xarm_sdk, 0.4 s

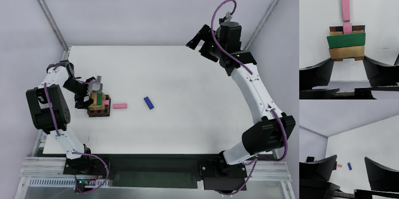R 444 -175 327, 84 29 -46, 0 -85 -53, 92. L 313 331 84, 2 -50 -86, -100 -6 1, 91. Camera -157 15 945, 49 1 -87, 2 -100 -1
right.set_servo_cartesian([444.2, -174.9, 326.8, -130.7, -45.4, -39.8])
right.set_gripper_position(850)
left.set_servo_cartesian([313.2, 331.2, 83.9, 179.2, -30.2, -86.1])
left.set_gripper_position(842)

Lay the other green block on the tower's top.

right.set_servo_cartesian([444.2, -174.8, 327.0, -130.6, -45.5, -39.8])
left.set_servo_cartesian([311.9, 333.1, 83.8, 179.1, -29.8, -85.8])
left.set_gripper_position(846)
